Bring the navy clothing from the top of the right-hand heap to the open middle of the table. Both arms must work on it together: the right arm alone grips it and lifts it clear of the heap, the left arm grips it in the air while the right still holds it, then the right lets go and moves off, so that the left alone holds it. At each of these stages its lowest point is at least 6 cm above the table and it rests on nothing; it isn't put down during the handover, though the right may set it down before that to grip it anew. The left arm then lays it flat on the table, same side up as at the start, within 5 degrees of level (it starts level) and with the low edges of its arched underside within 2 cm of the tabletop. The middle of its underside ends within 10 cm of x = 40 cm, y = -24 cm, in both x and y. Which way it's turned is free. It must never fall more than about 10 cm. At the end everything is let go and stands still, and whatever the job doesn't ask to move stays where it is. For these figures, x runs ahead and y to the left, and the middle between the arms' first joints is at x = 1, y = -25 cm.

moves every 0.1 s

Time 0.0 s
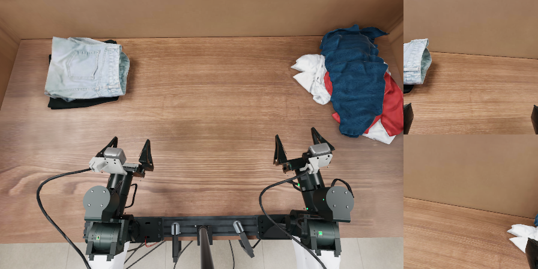C572 R564642299480496598598490520094 L452651296512510599599488489096

R503503506498503497500
R505505511496505494500
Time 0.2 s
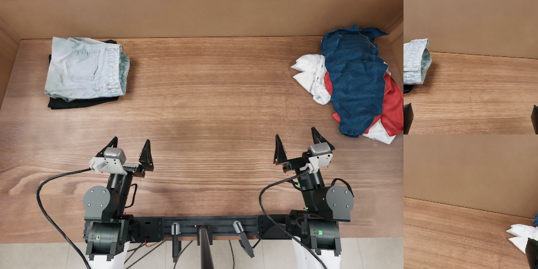C572 R564642300481497598598490519094 L452651296512510599599488489096

R513513525490512487500
R519515535487517481500
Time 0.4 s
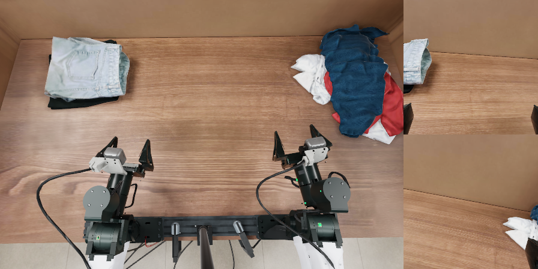C572 R565646304485506599598486516094 L452651296512510599599488489096

R526516543485523475492
R532511547486526471492
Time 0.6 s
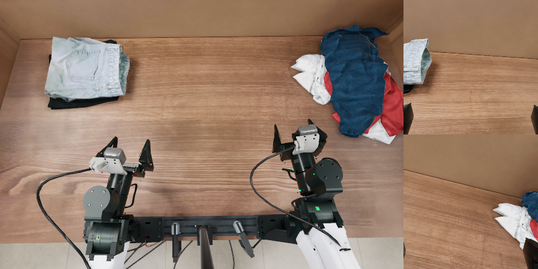C572 R567652311495518598597476509089 L452651296512510599599488489096

R535508548487527469492
R537507548487528468500
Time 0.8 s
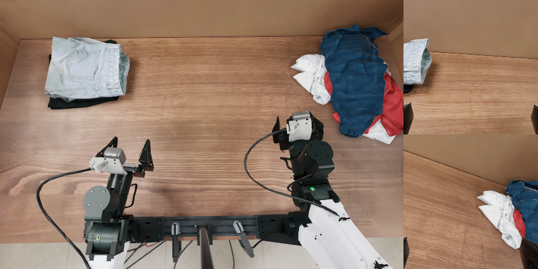C572 R571657319510528595592461502084 L452651296512510599599488489096

R537507547487528468495
R537505547487527468500
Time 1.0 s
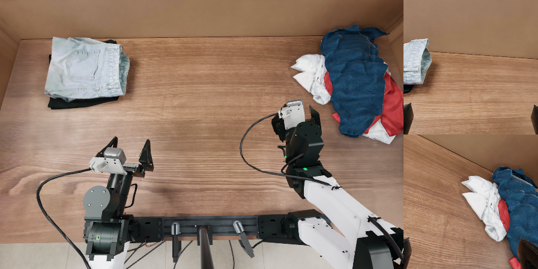C572 R575661327527535590585447496081 L452651296512510599599488489096

R537504547487527468495
R537505546486527469500
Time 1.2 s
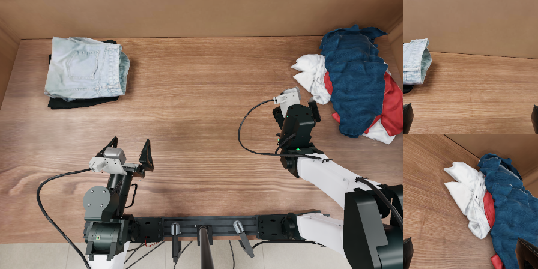C572 R580664336543537582574433491078 L452651296512510599599488489096

R536506544486527469495
R536507542485526469500
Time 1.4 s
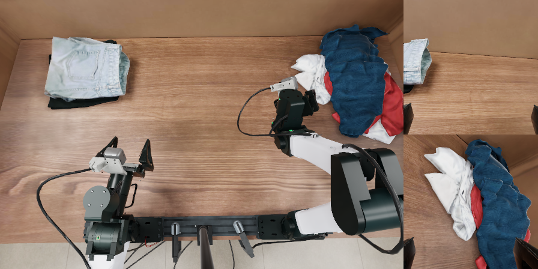C572 R585668344558536573562422490075 L452651296512510599599488489096

R537508540484526469495
R539509539483527469500
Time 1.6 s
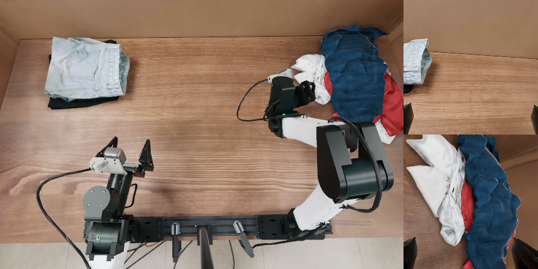C572 R589671353571533563548413491072 L452651296512510599599488489096

R543509536483527469500
R547509532483527469500
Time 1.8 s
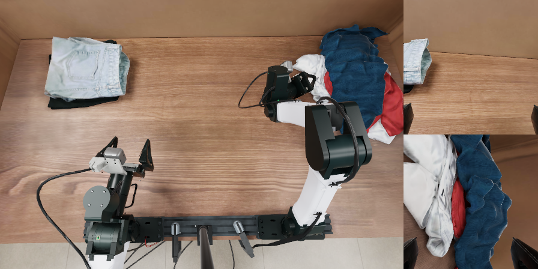C572 R594675361582526551534406493072 L452651296512510599599488489096

R544507522484524473500
R539505515484521477500
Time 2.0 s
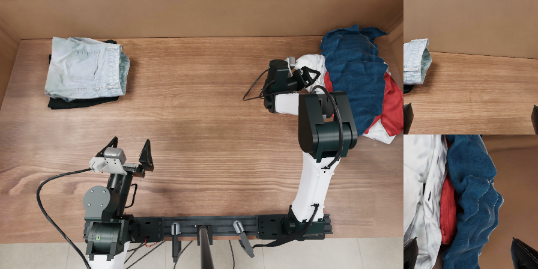C572 R601678366590517541521402496072 L452651296512510599599488489096

R528501507487516484500
R520499503490512488500
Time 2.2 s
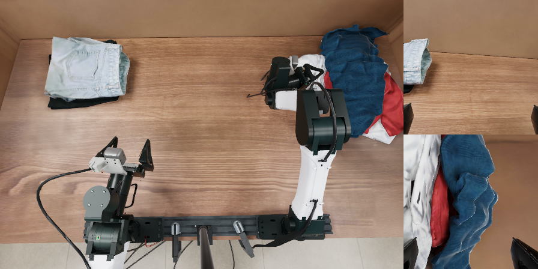C572 R605678367593512534513401501072 L452651296512510599599488489096

R512497500494508493500
R507498499495505496500
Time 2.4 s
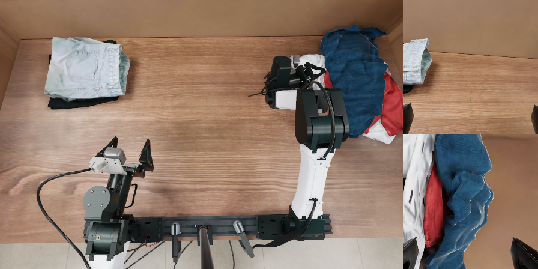C572 R606678367594510531510401503072 L452651296512510599599488489096

R505499499497504497500
R505499500499503498500
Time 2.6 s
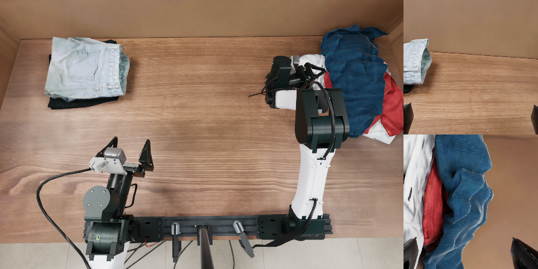C572 R606678367595510531509401505072 L452651296512510599599488489096

R504499500500503498500
R504501500500503499500
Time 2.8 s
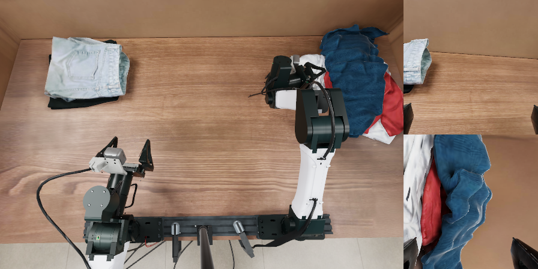C572 R606677367595510531508400505072 L452651296512510599599488489096

R504501500500503499500
R504501500
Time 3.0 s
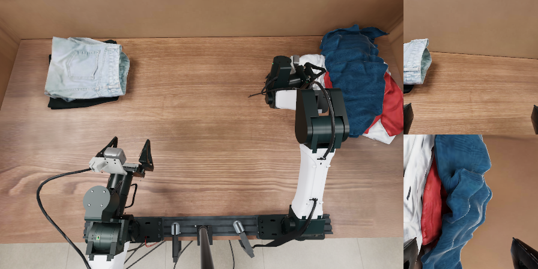C572 R606678367595510530508401506072 L452651296512510599599488489096

R504501500501503499500
R504501500
R504501500
R504501500
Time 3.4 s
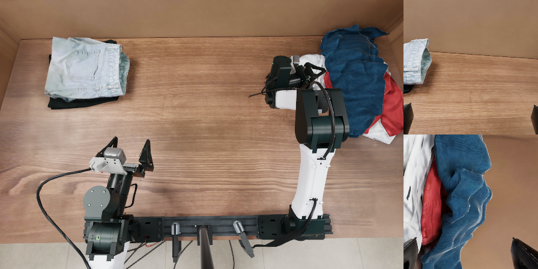C572 R606678367595510530508401506072 L452651296512510599599488489096

R504501500
R504501501
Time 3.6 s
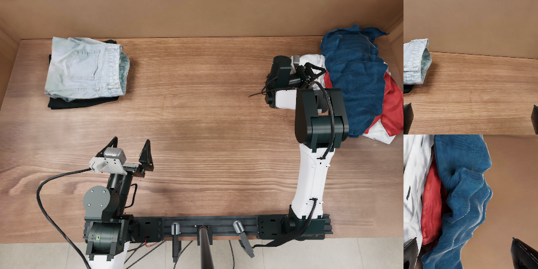C572 R607678367595509529508400505072 L452651296512510599599488489096

R503500500
hold
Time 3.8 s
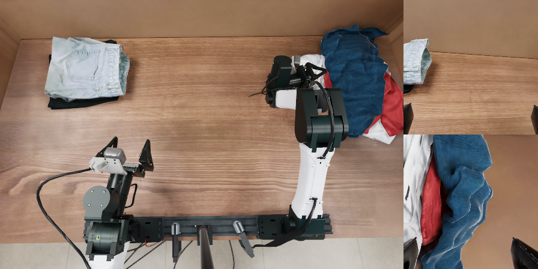C572 R607678367595509528508400505072 L452651296512510599599488489096

hold
hold
R504500502
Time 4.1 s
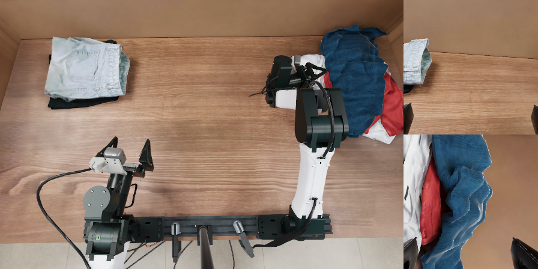C572 R608678367596509528508400504072 L452651296512510599599488489096

R509501504
R516503505
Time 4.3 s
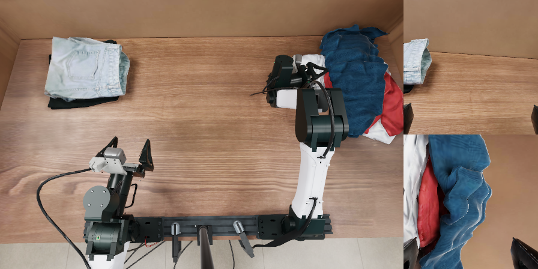C572 R609678368596508527508400503072 L452651296512510599599488489096

R521505507
R523506509498498500500
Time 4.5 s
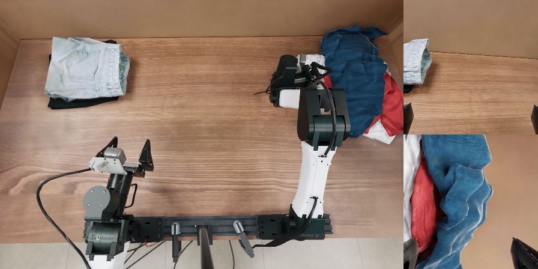C572 R613678368596507525507400502072 L452651296512510599599488489096

R523506511498496501500
R521505512497496501500
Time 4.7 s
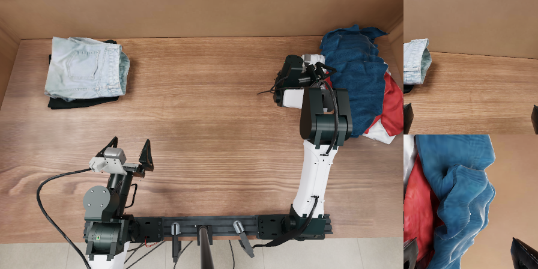C572 R618679369597508525507400503072 L452651296512510599599488489096

R519503513498495501500
R518502513499495501500
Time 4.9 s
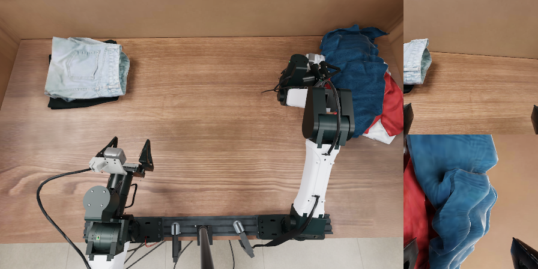C572 R621679369597508525507400503072 L452651296512510599599488489096

R517503512499495501500
R511503511499496501500
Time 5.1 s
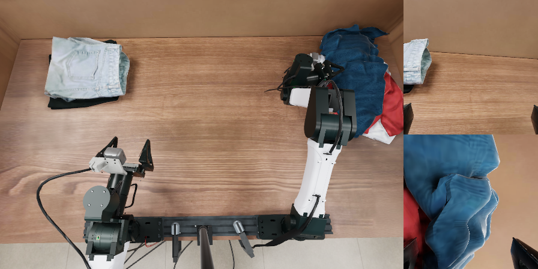C572 R625679371596508525508400503071 L452651296512510599599488489096

R509503510499496501500
R507503509499496501500
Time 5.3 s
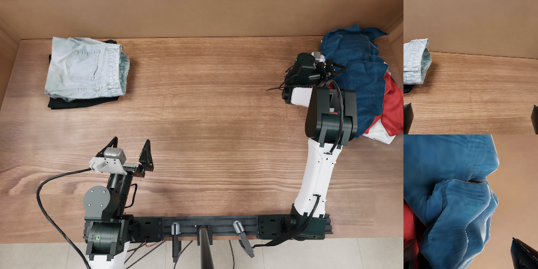C572 R626679371596508525507400503071 L452651296512510599599488489096

R509504508498496501500
R509504507499496501500
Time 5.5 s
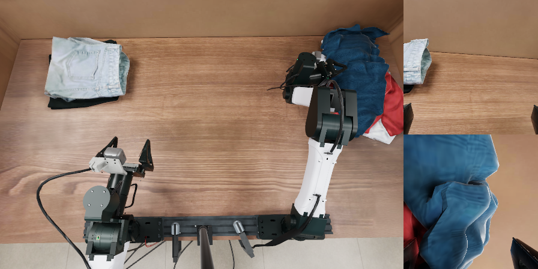C572 R627679372596508525507400503071 L452651296512510599599488489096

R508505507499496501500
R508505506498497501500
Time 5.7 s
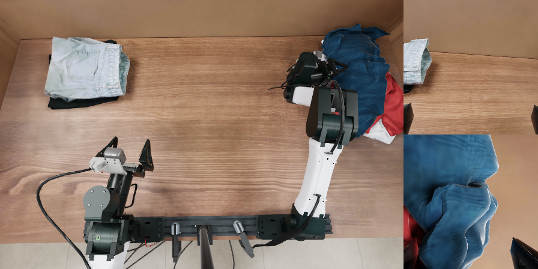C572 R628678372596508526507400503071 L452651296512510599599488489096

R508504506499497501488
R507503505499497501488
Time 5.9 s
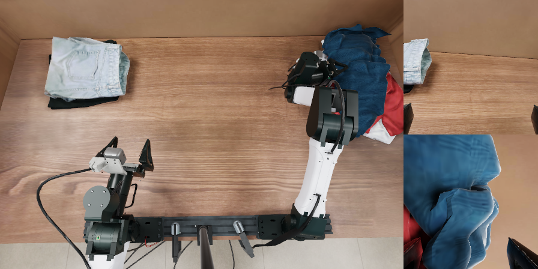C572 R629679373596508526508400504063 L452651296512510599599488489096

R506501505499497501478
R505497505499497500484
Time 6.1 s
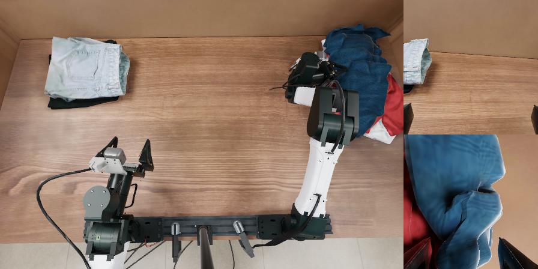C572 R629680373596509526508400504048 L452651296512510599599488489096

R504497505500497500460
R502497506500497500460
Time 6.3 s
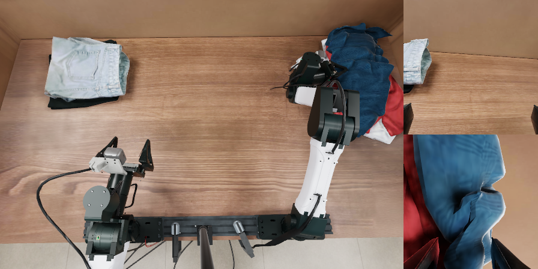C572 R630678373596508526507400502039 L452651296512510599599488489096

R501500505498497501460
R500503503497497501462
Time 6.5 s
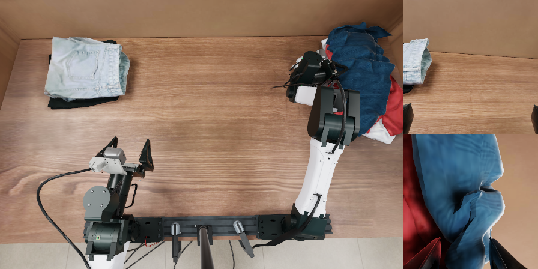C572 R630678373596507526507400501037 L452651296512510599599488489096

R499503503497497501464
R499504503497497501464
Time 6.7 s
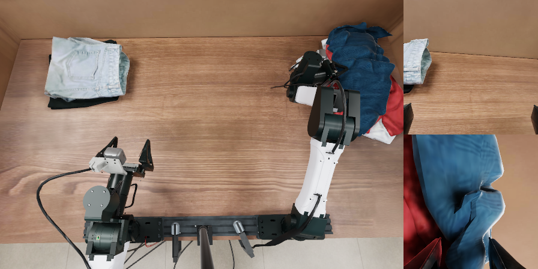C572 R630678373596507526507400501036 L452651296512510599599488489096

R499504503497497501465
R499504503497497501490
R499504503497497501490
R499504503497497501490
R499504503497497501490
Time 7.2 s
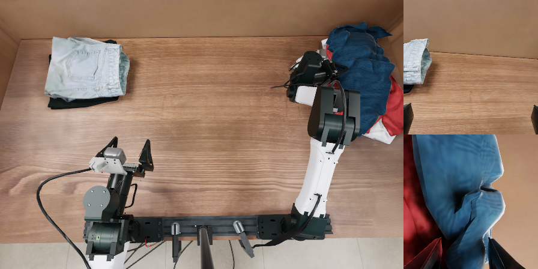C572 R630678373596507526507400501035 L452651296512510599599488489096

R499503503497497501490
R499503503497497500490
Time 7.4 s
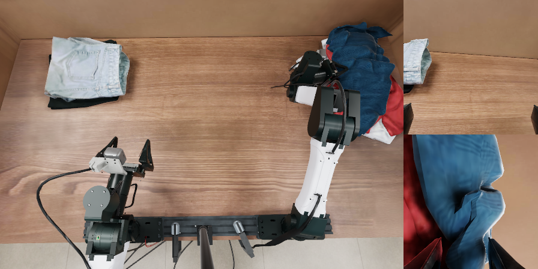C572 R630678373596508526508400501035 L452651296512510599599488489096

R499502503497497500490
R499503502496497500490
R499503502496497500490
R499504502496497500490
R499504502496497500490
R499503502496497500490
R499503502496497500490
R499503502496497500490
R499504502496497500490
R499503502496497500490
R499503502496497500490
R499503502496497500490
R499503502496497500490
R499503502496497500490
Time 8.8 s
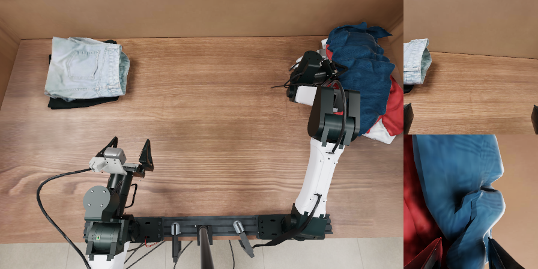C572 R630678373596508526508400501035 L452651296512510599599488489096

R499504502497497500490
R499504502497497501490
